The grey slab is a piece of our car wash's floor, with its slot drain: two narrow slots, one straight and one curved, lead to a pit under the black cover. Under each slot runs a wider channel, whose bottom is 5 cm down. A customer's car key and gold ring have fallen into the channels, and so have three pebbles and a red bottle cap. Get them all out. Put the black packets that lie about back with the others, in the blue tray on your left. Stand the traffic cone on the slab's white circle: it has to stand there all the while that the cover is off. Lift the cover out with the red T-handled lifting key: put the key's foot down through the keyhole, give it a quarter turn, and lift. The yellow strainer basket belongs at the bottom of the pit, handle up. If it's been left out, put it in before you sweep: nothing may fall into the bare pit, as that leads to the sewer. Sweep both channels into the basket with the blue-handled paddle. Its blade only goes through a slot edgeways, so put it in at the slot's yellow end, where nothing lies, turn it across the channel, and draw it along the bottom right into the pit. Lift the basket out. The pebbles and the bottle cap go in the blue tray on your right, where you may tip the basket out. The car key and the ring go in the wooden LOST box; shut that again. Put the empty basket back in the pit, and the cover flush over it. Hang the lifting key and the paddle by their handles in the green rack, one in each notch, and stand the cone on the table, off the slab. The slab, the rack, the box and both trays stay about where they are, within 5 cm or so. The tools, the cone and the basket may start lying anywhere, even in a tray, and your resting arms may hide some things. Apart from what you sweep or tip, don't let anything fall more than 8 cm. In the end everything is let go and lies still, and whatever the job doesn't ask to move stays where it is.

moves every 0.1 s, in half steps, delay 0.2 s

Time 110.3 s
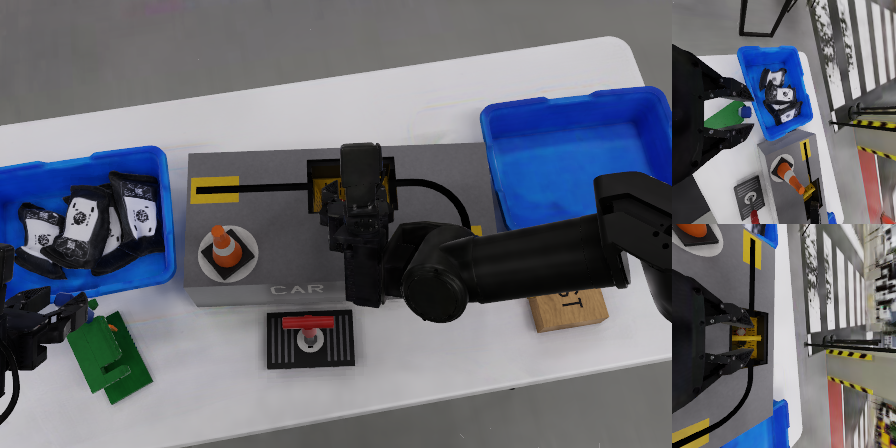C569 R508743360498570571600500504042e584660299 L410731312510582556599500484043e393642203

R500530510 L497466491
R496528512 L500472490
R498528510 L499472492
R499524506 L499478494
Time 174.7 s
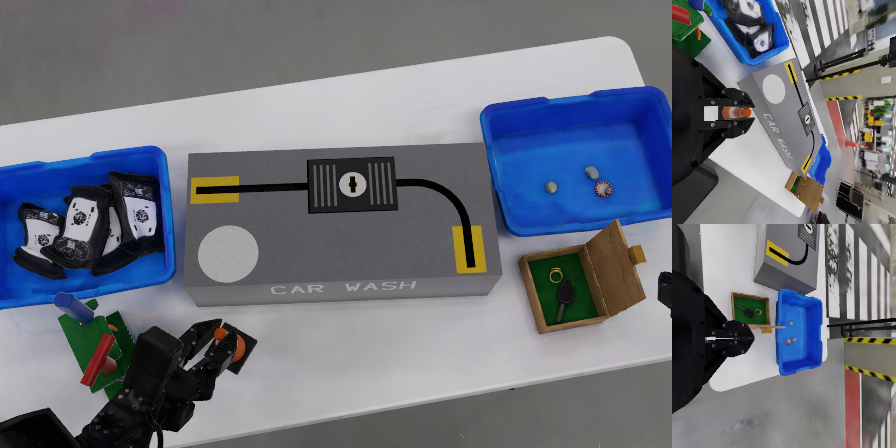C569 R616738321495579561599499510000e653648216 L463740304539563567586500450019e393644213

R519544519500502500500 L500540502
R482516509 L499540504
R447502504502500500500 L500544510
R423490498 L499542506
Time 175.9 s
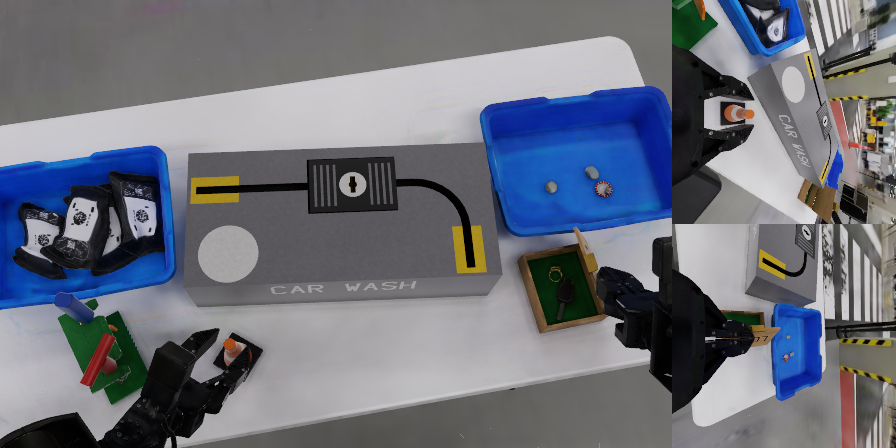C569 R598746325496576565600499508000e653649237 L462758303538563567587500450048e397650231

R467544481
R474550488
R472552484
R488532486
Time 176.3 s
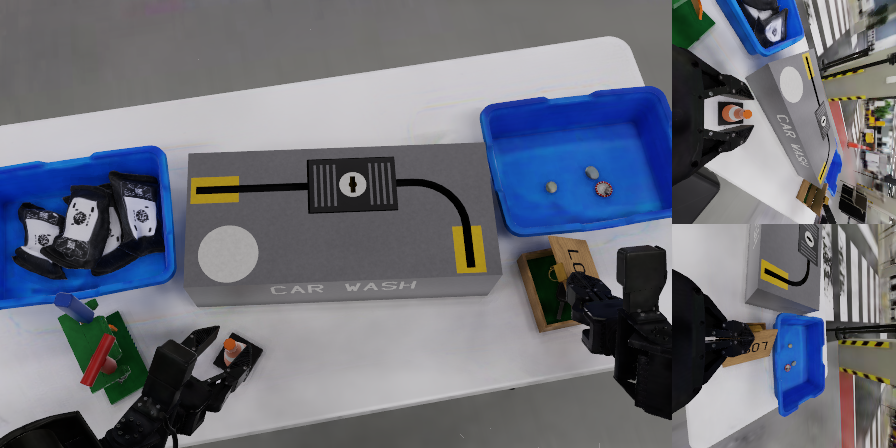C569 R588752325495575566600500508000e649649250 L463758304539563567587500450049e397650232

R494528489
R495528493
R495526491
R499524494e484504526
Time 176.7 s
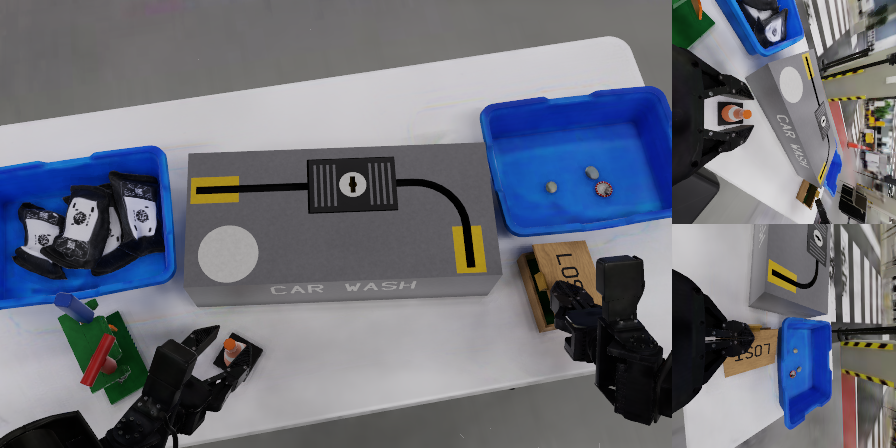C569 R585758323495576565600499509000e645650260 L463758304539563568587501450049e397650232

R499520496e484504526
R499518496
R500518498
R501520496
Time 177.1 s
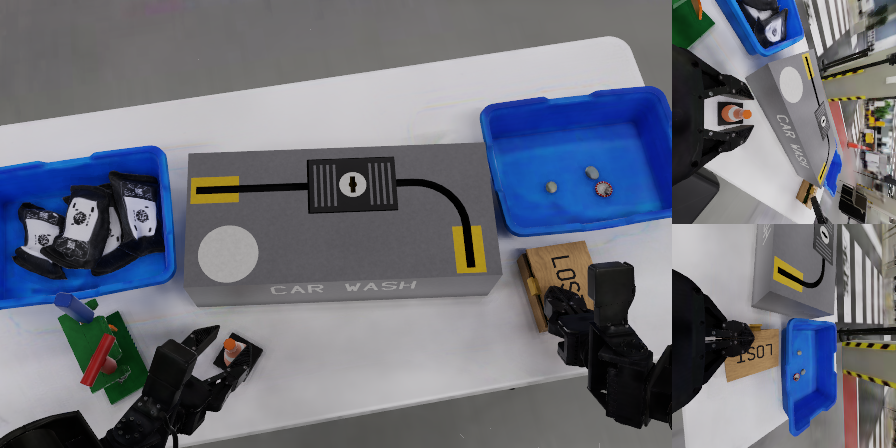C569 R584762323495576565600499509000e642652265 L463758304539563568587501450049e397650232

R499518496
R497514495
R499508496
R501504496
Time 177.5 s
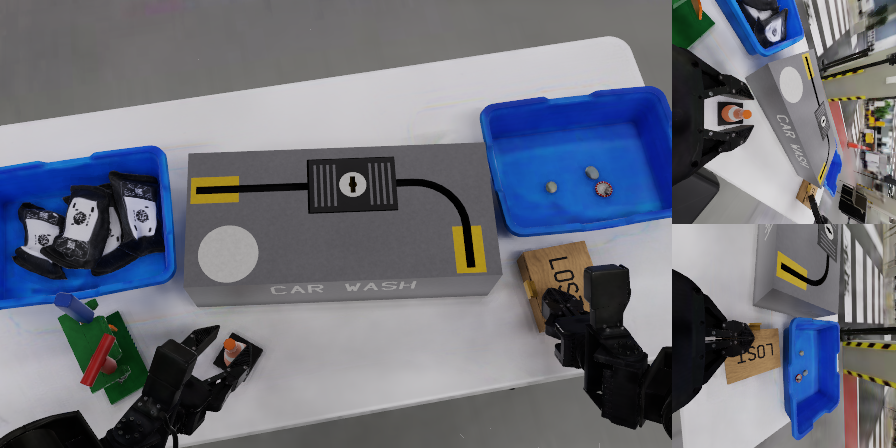C569 R584765323495576565600499509000e641653267 L463758304539563568587501450049e397650232

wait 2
R500504498
R500506498
R500500500
R500500500
hold
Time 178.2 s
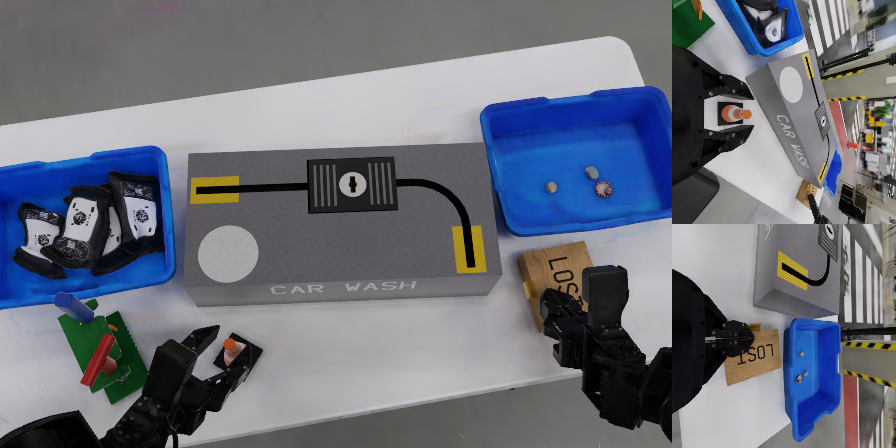C569 R584766323495576565600499509000e640654267 L463758304539563568587501450049e397650232

hold
hold
R501476492500500500540 L492476487
R502450484500500500540 L484454473
R499436484502500502538 L486454475
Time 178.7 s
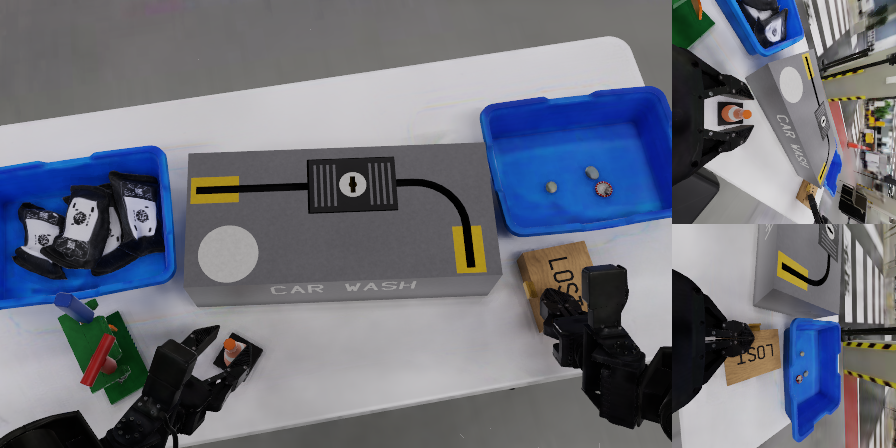C569 R584765322495576564600499509004e641653266 L462757304538563567587501450049e397649230

R496440489502500502519 L492464485
R497450491502500500508 L496474489
R497456495 L497480491
R497466495 L497484493
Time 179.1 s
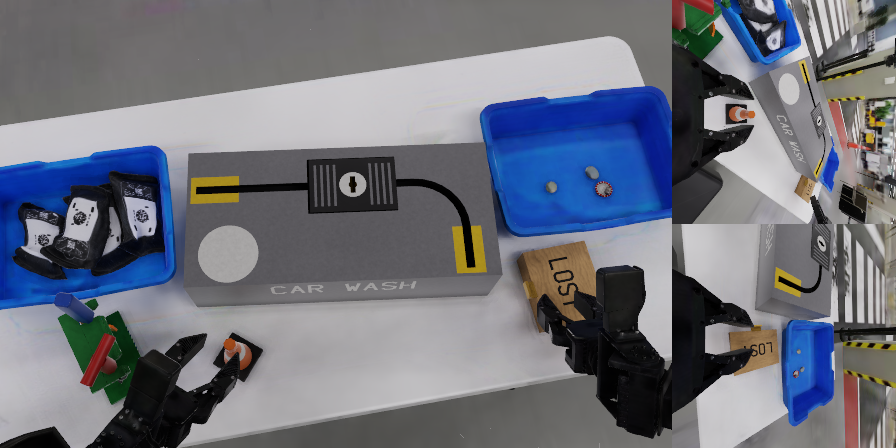C569 R585754318495577564600499509044e648649255 L459749299538563567587501450049e393646217

R498472498 L501490496
R498476498 L502494498
R498478502
R498480502
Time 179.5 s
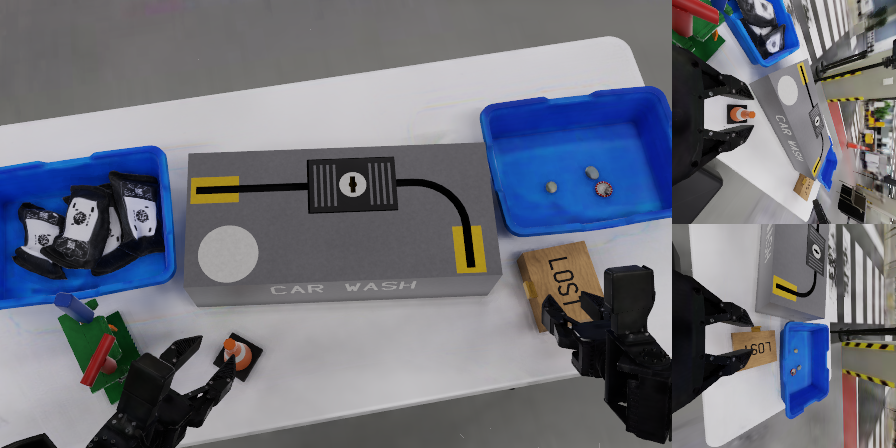C569 R585749317495577564600499509044e650648248 L459747298538563568587501450049e393646211

R498480502
R498480500
R498482502
R500488502
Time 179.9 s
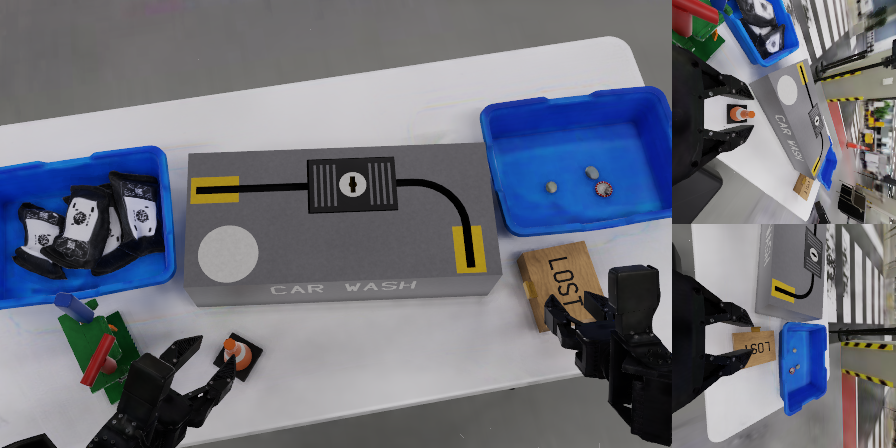C569 R584746316495577564600499509044e652649244 L459747298538563568587501450049e393646211

R499492504
R499496504
R497496504
R497496504
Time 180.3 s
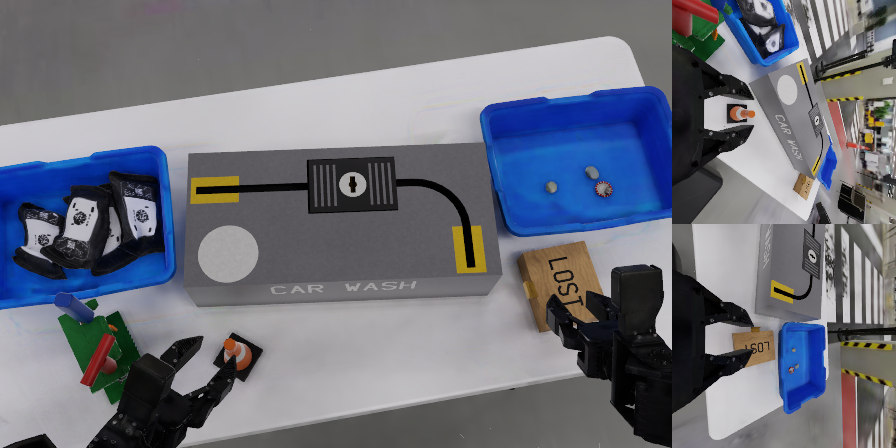C569 R585745316495577564600499509044e652649242 L459747298538563568587501450049e393646211

R499496504
hold
hold
hold
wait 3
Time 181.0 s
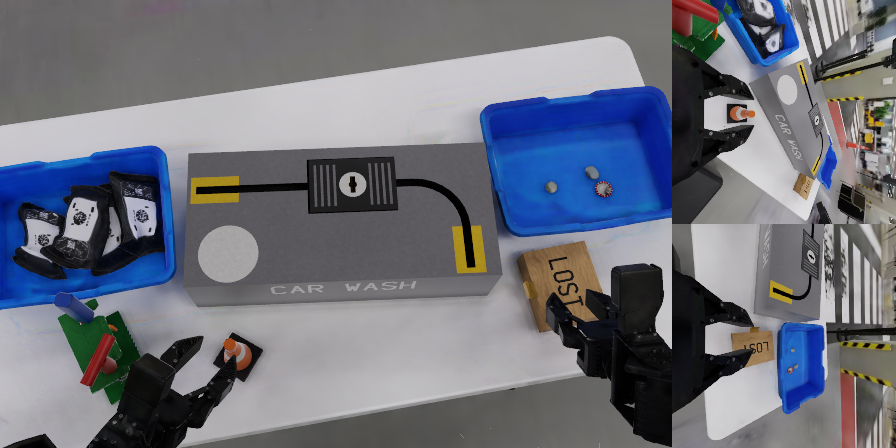C569 R584745316495576565600499509044e652649242 L459747298538563568587501450049e393646211

hold
hold
hold
hold
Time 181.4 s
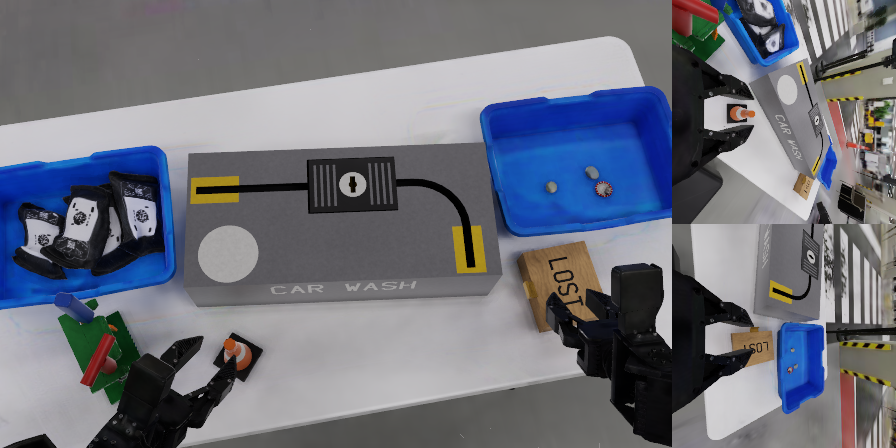C569 R584745316495576565600499509044e652649242 L459747298538563568587501450049e393646211

hold
hold
hold
hold
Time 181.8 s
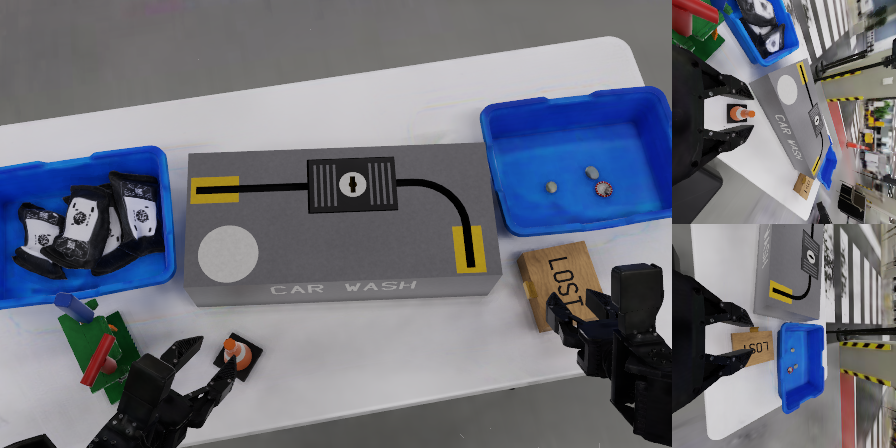C569 R584745316495576565600499509044e652649242 L459747298538563568587501450049e393646211

done
